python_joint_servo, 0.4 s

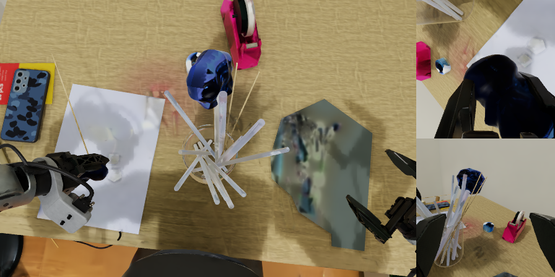R joints 7 -44 -47 -14 59 13 77, 212 -227 269, 58 81 10, 81 -59 7, 82. L joints 18 73 38 -23 -1 -43 -72, 188 201 145, 31 -45 -84, -53 65 -55, 35. Camera 149 19 701, 20 -1 -98, 12 -99 4
right.servo_j([0.128, -0.775, -0.812, -0.249, 1.032, 0.232, 1.343])
right.gripper.move(0.082)
left.servo_j([0.314, 1.269, 0.665, -0.393, -0.014, -0.747, -1.264])
left.gripper.move(0.035)

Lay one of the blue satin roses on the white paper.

left.servo_j([0.365, 1.286, 0.676, -0.329, 0.086, -0.883, -1.244])
left.gripper.move(0.000)
